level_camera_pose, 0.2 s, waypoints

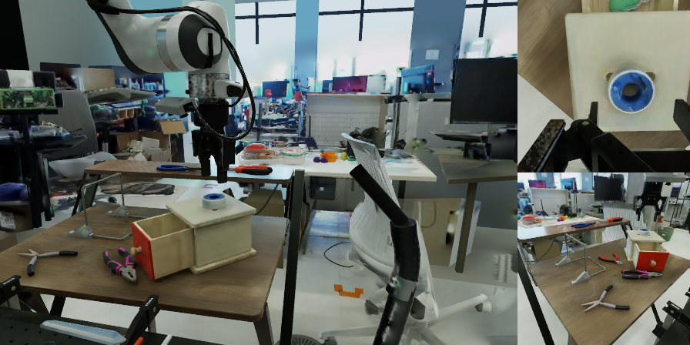R -99 198 733, 1 100 0, -58 1 82, 72. Camera 373, 0 25 97, 100 0 0
R475549433501600500442501582072

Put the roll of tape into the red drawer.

R475550433500600499442501582071
